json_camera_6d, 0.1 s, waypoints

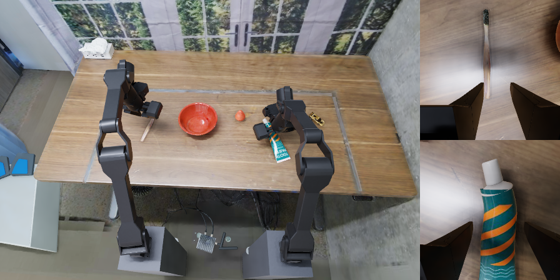R 260 -30 1053, -5 29 96, 95 -27 13, 61. L -262 -97 1002, 12 37 92, 95 22 -21, 32. Camera 934, -1 -49 -87
{"right": {"position": [0.260, -0.030, 1.053], "rotation": [-0.298, -0.917, 0.264, 0.953, -0.271, 0.133], "gripper": 0.061}, "left": {"position": [-0.262, -0.097, 1.002], "rotation": [0.281, -0.902, 0.329, 0.952, 0.219, -0.213], "gripper": 0.032}}

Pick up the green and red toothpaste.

{"right": {"position": [0.259, -0.029, 1.060], "rotation": [-0.295, -0.917, 0.267, 0.954, -0.268, 0.133], "gripper": 0.004}, "left": {"position": [-0.261, -0.097, 1.002], "rotation": [0.273, -0.901, 0.336, 0.954, 0.209, -0.214], "gripper": 0.033}}
